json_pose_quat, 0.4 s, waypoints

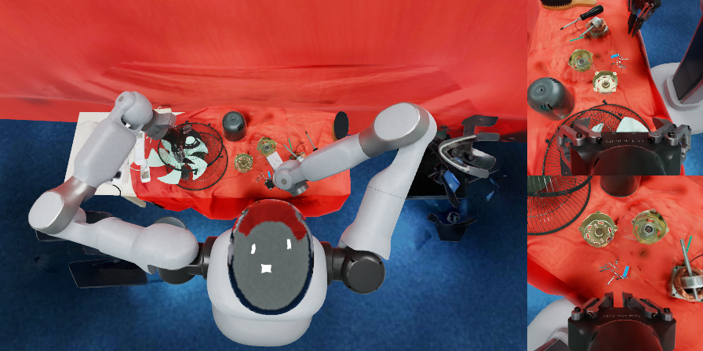R 323 -8 101, 24 17 -96, 58 -81 0, 15. L 389 271 208, -4 -47 -88, -100 9 0, 100. Camera -33 10 1287, 30 1 -95, 5 -100 0
{"right": {"position": [0.323, -0.008, 0.101], "rotation": [0.045, -0.942, -0.303, -0.139], "gripper": 0.015}, "left": {"position": [0.389, 0.271, 0.208], "rotation": [0.180, 0.653, -0.716, 0.167], "gripper": 0.100}}

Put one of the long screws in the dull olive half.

{"right": {"position": [0.316, 0.012, 0.053], "rotation": [0.016, -0.986, -0.079, -0.144], "gripper": 0.014}, "left": {"rotation": [0.180, 0.654, -0.715, 0.167], "gripper": 0.099}}
